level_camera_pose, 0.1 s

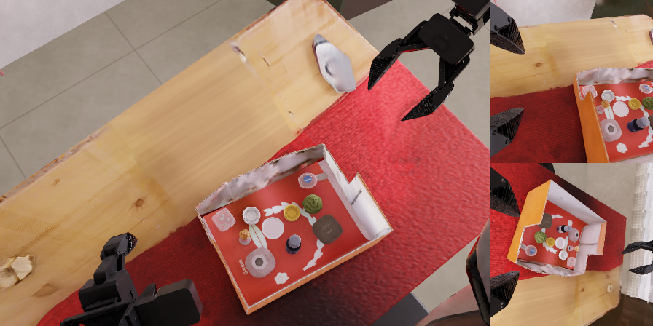R 241 764 430, -61 62 -49, -66 -5 75, 74. L -161 804 165, 9 81 58, 32 52 -79, 73. Camera 970, 0 92 39, 100 0 0
R560691358439562451434495575074 L460701291509581558532552421073

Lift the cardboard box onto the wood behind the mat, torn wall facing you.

R559693353448563442423495564072 L464701292511585552515550415072
